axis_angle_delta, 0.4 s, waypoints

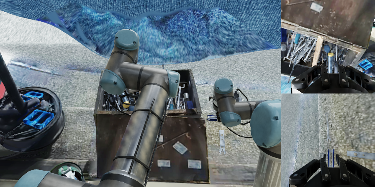R 582 -377 43, 17 -26 -95, -88 39 -27, 41. L 617 97 339, 24 0 -97, -2 100 0, 39. Camera -93 263 1097, 65 -21 -73, -31 -95 0

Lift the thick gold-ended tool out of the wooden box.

right position: -4.4 -0.4 13.5; rotation: 0.77 0.16 0.62 20.4; gripper: 5.3
left position: 1.7 0.1 -6.4; rotation: 0.15 0.19 0.97 0.3; gripper: 3.9
